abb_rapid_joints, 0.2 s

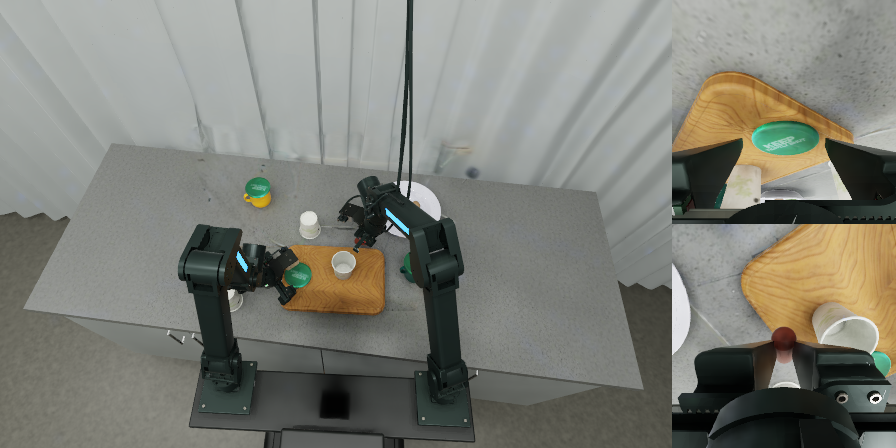R joints 22 125 95 -53 -6 -35, 397 -71 132, 1 15 -99, -84 53 7, 13. L joints -4 112 30 20 25 42, 301 162 46, 34 -44 -83, 79 62 0, 85. Camera -150 -9 1169, 50 3 -87, 5 -100 0
T_ROB_R: MoveAbsJ [21.8,125.3,94.8,-52.5,-6.1,-34.9], vmax, fine, tool0;
T_ROB_R: g_MoveTo 13.2;
T_ROB_L: MoveAbsJ [-4.5,112.4,30.2,19.6,24.6,42.1], vmax, fine, tool0;
T_ROB_L: g_MoveTo 84.9;

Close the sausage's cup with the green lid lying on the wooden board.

T_ROB_R: MoveAbsJ [26.4,125.1,97.6,-58.3,-2.0,-26.2], vmax, fine, tool0;
T_ROB_R: g_MoveTo 9.3;
T_ROB_L: MoveAbsJ [-4.5,112.0,29.6,20.8,23.9,41.4], vmax, fine, tool0;
T_ROB_L: g_MoveTo 85.5;
